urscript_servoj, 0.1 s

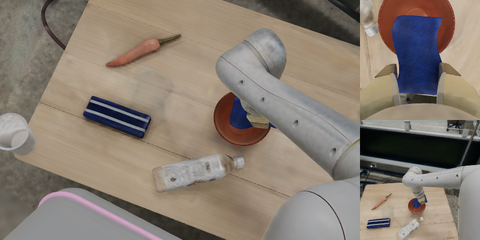R joints 7 37 43 92 -37 73 -43, 549 -39 144, 6 -23 -97, 97 23 1, 57. Camera 149 -7 1310, 25 11 -96, 41 -91 0
servoj([0.1167, 0.6447, 0.7424, 1.6036, -0.6400, 1.2679, -0.7517])
rq_move(142)

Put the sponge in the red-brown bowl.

servoj([0.1182, 0.6516, 0.7426, 1.6085, -0.6435, 1.2644, -0.7473])
rq_move(220)
